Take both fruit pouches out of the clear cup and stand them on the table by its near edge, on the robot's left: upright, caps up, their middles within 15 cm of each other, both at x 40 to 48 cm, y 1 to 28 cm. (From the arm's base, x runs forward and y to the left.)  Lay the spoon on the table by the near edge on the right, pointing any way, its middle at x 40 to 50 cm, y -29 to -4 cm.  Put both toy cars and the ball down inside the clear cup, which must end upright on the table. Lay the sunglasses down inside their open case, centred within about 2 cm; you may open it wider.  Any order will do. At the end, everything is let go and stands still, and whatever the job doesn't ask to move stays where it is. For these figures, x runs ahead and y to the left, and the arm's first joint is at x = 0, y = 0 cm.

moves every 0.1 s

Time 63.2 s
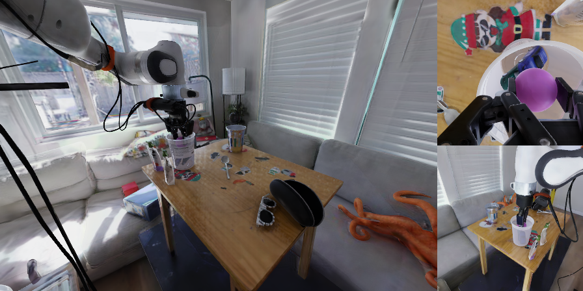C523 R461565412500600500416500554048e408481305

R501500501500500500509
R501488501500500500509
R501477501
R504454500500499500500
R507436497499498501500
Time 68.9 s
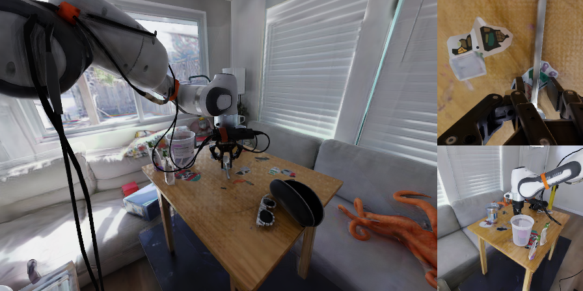C523 R507590406500600500400500491030e432492317

R498502496500500500468
R497502496500500501472
R496502496500500501481
R496503496500500501491
R496503496500500501494
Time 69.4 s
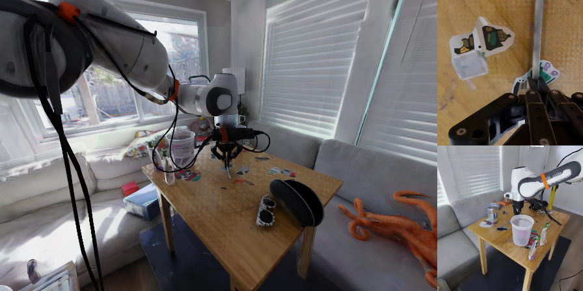C523 R507590406501600500400501491006e432492316

R496503496500500501494
R496503496500500501494
R496503496
R496502496
R496502496
R496502496
R496502496
R496502496
R496491496
R496480496
R494467479
R493456462
R490461438
R486470422
R482483412
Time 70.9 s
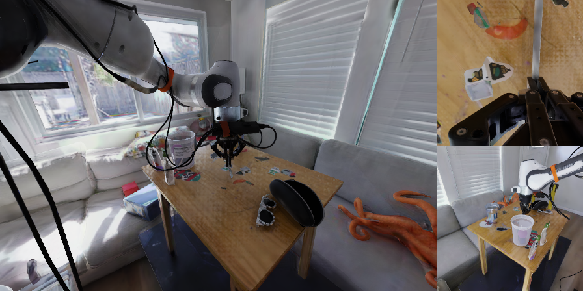C523 R508581391502600499400501491006e425486309

R479490409
R479494411
R480495414
R481495419503500500494
R482494423504500499494
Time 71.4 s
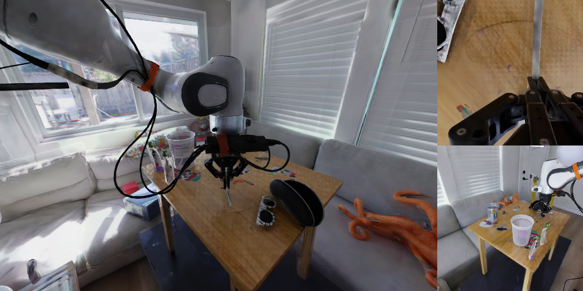C523 R504582357499600496400499491006e411479295

R484503441504500499494
R487512458504500499494
R490516480504500499494
R493517494503500499494
R497513502503500500494
